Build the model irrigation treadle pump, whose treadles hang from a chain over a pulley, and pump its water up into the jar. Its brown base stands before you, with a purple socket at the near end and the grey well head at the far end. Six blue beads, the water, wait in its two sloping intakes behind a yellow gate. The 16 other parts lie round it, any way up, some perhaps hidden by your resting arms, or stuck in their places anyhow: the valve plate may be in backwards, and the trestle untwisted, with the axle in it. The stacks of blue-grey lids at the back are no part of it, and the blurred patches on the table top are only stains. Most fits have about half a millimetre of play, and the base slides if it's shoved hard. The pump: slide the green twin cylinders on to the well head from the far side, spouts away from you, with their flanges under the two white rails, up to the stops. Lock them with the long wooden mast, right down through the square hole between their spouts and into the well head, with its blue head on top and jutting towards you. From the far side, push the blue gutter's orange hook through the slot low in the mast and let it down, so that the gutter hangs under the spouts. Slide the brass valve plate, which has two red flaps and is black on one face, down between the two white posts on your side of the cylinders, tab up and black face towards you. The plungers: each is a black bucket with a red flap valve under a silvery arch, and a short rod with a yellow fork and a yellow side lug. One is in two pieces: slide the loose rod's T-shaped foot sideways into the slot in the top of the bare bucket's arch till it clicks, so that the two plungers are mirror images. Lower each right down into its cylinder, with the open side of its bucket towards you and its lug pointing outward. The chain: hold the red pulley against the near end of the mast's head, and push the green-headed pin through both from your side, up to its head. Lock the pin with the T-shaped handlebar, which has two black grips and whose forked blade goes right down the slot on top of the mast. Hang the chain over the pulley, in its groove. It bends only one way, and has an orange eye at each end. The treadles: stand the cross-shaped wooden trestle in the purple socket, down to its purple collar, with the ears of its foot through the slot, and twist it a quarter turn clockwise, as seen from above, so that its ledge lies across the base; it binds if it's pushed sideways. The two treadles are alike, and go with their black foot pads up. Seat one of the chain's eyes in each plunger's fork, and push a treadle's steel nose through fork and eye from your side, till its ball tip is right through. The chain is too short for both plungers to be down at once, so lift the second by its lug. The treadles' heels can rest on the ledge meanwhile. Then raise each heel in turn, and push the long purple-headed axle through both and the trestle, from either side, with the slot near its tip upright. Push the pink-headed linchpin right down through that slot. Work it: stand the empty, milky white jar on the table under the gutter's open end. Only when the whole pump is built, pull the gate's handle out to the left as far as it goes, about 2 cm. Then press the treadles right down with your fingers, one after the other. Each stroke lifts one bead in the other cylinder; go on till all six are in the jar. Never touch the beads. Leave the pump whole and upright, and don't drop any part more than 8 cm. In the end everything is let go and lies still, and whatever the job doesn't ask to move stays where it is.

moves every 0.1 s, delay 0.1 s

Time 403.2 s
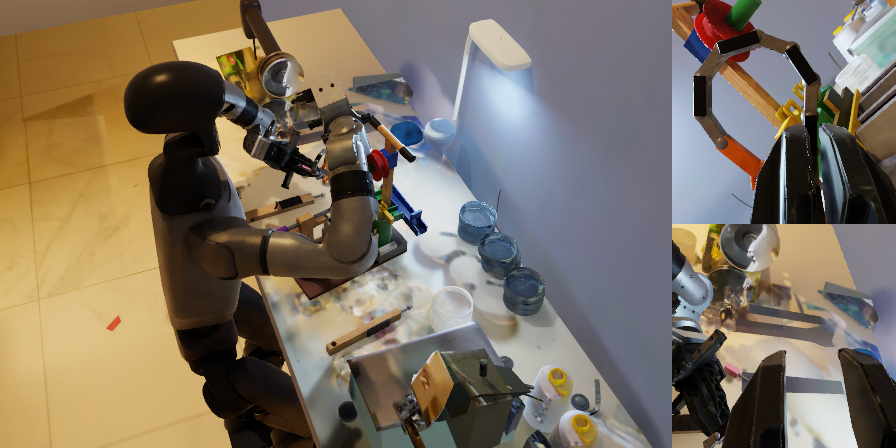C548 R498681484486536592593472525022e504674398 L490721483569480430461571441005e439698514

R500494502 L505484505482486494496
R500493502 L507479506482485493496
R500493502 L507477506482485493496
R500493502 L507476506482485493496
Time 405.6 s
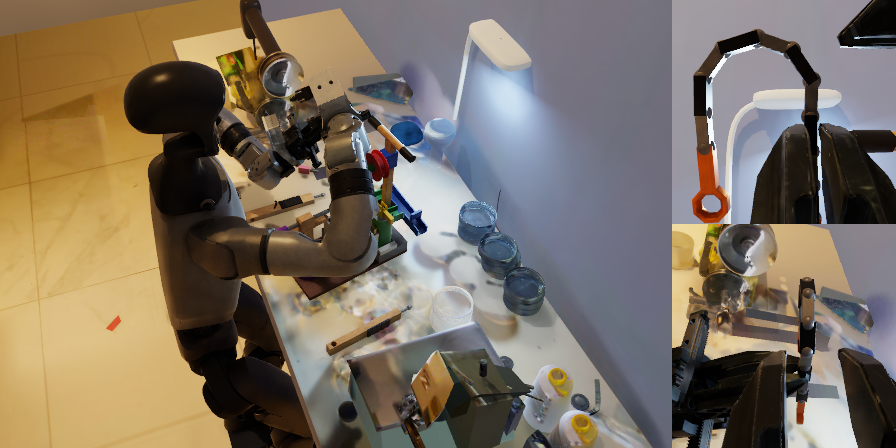C548 R498680485487535593592470525022e504674399 L499688488574435516526506404005e435709512

L499495499e498503499
L499496499
L499496499
L499496499
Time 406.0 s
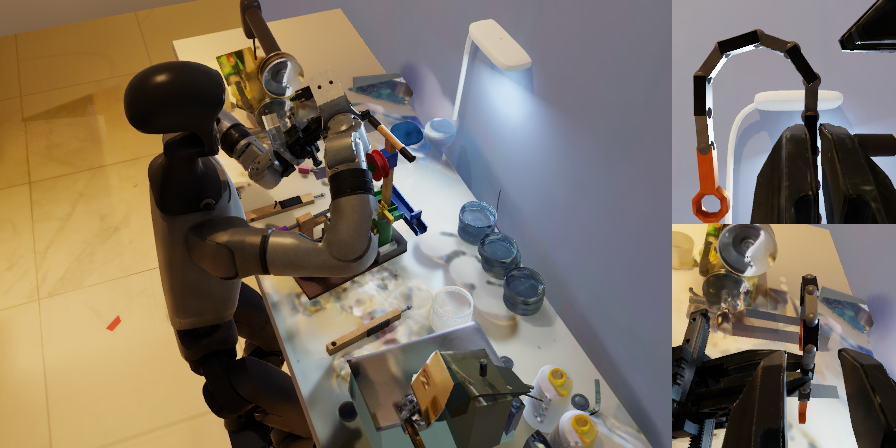C548 R498680485487535593592470525022e504674399 L499687488574435517527505404005e435709511

L499497499
L499497499
L499497499
L499497499
L499497499
L499498499
hold
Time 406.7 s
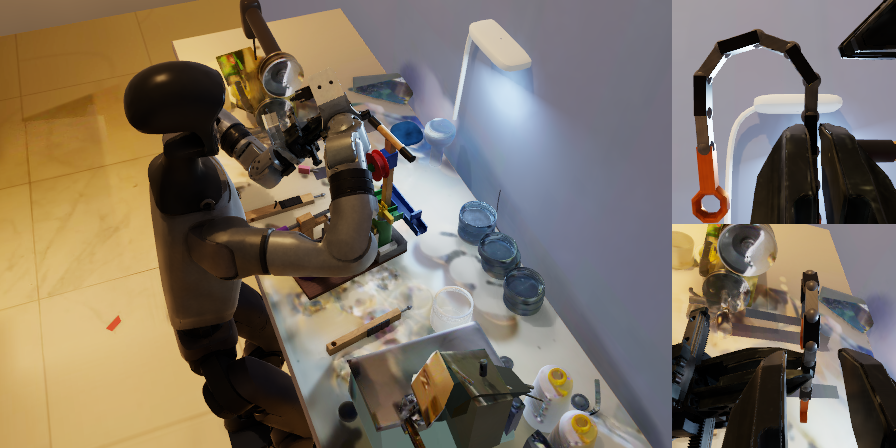C548 R498680485487535593592470525022e504674399 L499686488574435517527505404005e435709511

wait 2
R501500500e500500501
R502501500e500500501
R502501501499501501500e500500501
R502501501e500500501
hold
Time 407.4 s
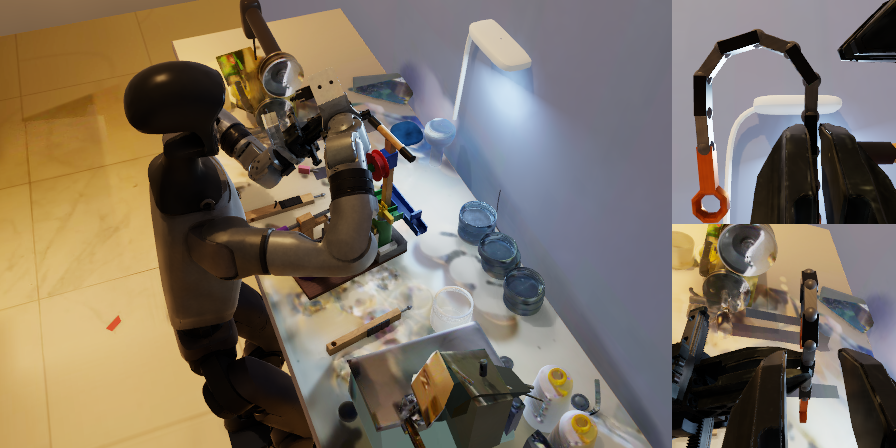C548 R498679485487536592592470525022e504674399 L499686488574435517526505404005e435709511

hold
hold
hold
hold
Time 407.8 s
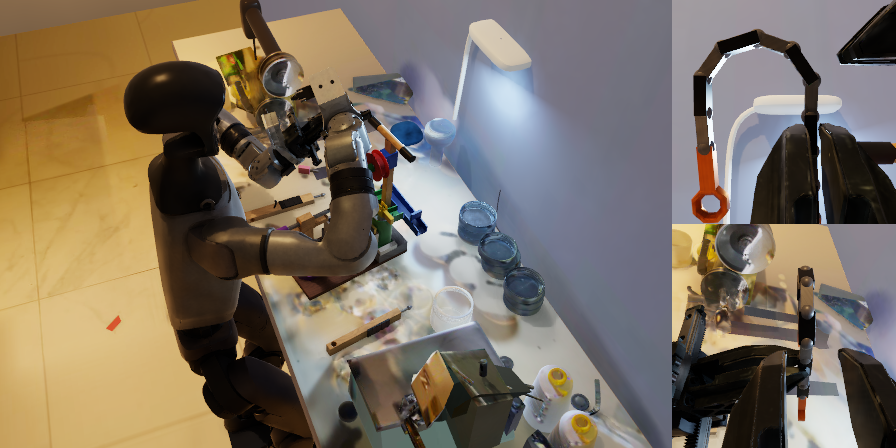C548 R498680485487536592592471524022e504674399 L499686488574435517526505404005e435709511

R500500500504499500494
R499500501507498501494
R498499502512497501500
R498498503514497500500
R496497503515496500500
